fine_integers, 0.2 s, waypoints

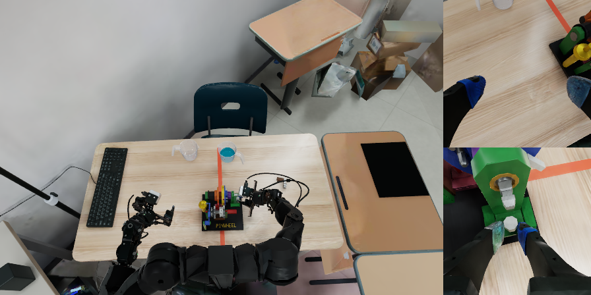R 325 -84 38, 22 71 -67, 97 -24 5, 15. L 265 233 199, 67 -32 -67, -43 -90 -1, 91. Camera -87 -10 1242, 50 0 -87, -3 -100 -2
32530,-8427,3816,-19627,-15658,-9247,1457,26510,23316,19885,26528,-6042,11828,9099

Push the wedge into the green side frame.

32417,-8429,3487,-19686,-15892,-9069,0,26514,23327,19882,26554,-6026,11825,9180
